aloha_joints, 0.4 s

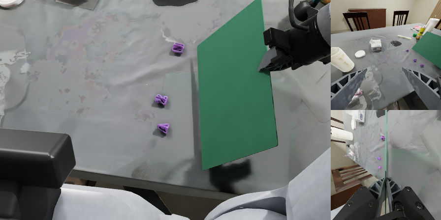R joints 45 -52 -91 -98 135 38 41, 352 -201 186, -9 62 -78, 11 -77 -63, 2. L joints -1 56 5 -129 -62 25 -45, 247 397 296, 74 -31 -59, -38 -92 1, 83. Camera 14 -180 858, 33 21 -92, 13 -98 -17
[-0.019, 0.975, 0.089, -2.243, -1.082, 0.430, -0.784, 1.00, 0.781, -0.914, -1.593, -1.717, 2.359, 0.656, 0.712, 0.02]

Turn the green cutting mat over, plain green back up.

[-0.019, 0.975, 0.089, -2.243, -1.082, 0.430, -0.784, 1.00, 0.682, -0.826, -1.591, -1.685, 2.417, 0.594, 0.741, 0.00]
